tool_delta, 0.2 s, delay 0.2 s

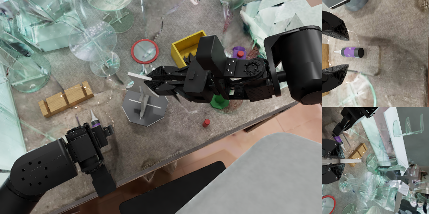R -29 570 250, -84 49 23, 27 0 96, 8. L -199 772 156, -13 94 30, -91 0 -40, 50. Camera 836, 0 95 30, 100 0 0

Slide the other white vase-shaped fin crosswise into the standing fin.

R487499506500499500492 L500500500
